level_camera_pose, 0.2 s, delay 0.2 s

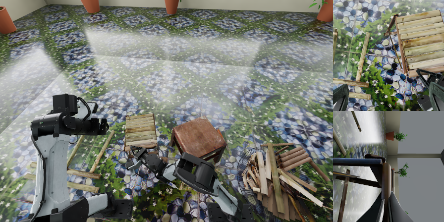R -209 760 333, -79 5 61, -4 -100 3, 6. L -326 538 337, 2 87 50, 100 -1 -3, 98. Camera 1002, -2 79 62, 100 2 0
R448690333421505561496400503006 L418635334502587550600499497098

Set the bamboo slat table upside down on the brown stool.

R449673335422503562497400501000
